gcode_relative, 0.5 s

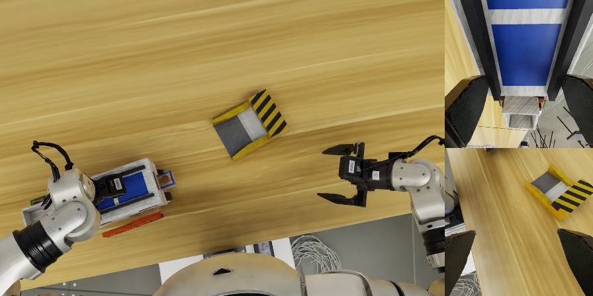R 182 -226 173, 25 67 -70, 94 -35 0, 79. L 212 232 177, -1 19 -98, -99 -17 -2, 64. Camera 126 -11 894, 19 -4 -98, -18 -98 0

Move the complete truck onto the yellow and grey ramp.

T1 G91 G1 X0.0 Y0.0 Z0.0 A0.0 B0.0 C0.0 S79.9
T2 G91 G1 X52.9 Y-21.3 Z21.0 A5.6 B-11.1 C-15.7 S22.8
